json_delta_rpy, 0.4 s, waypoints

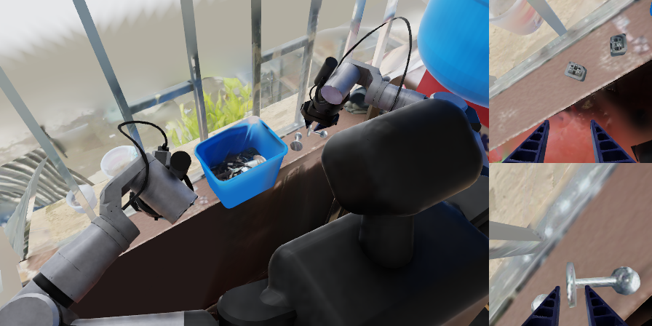R 557 -309 41, 38 -7 -92, -65 -73 -22, 25. L 405 263 159, 50 0 -86, -38 -90 -22, 41. Camera -90 274 884, 56 -28 -78, -45 -89 0

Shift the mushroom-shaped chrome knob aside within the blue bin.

{"right": {"position": {"x": -12.6, "y": -1.1, "z": 28.6}, "rotation": {"roll": -1.1, "pitch": -0.6, "yaw": 3.2}, "grip": 0.28}, "left": {"position": {"x": 15.6, "y": -105.3, "z": 38.8}, "rotation": {"roll": -6.8, "pitch": 10.6, "yaw": 10.5}, "grip": 0.45}}
